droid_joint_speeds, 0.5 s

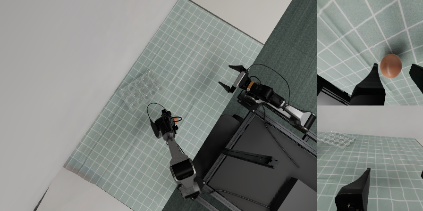R joints 4 -1 2 -2 25 -2, 171 -298 145, 92 0 -39, 4 -100 8, 100. L joints -31 112 -71 -15 55 -85, 269 62 46, -14 -20 -97, 86 -51 -2, 58. Camera 270 183 1491, 7 -11 -99, -82 -57 0

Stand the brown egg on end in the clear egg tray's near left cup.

[0.00, 0.00, 0.00, 0.00, 0.00, 0.00, 0.00, -0.02, 0.07, 0.03, -0.01, -0.10, -0.02, 0.42]
